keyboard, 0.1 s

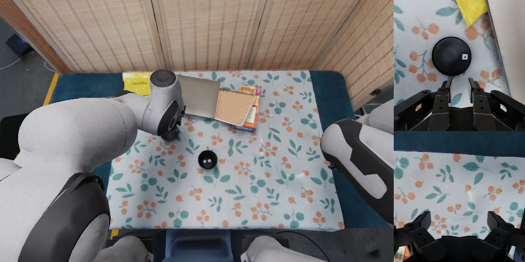R 423 694 190, -1 100 0, 5 0 -100, 85. L -97 807 341, 0 100 0, 52 0 85, 24. Camera 896, -1 93 36, 100 2 0

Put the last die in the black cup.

L> a6 f3 w6
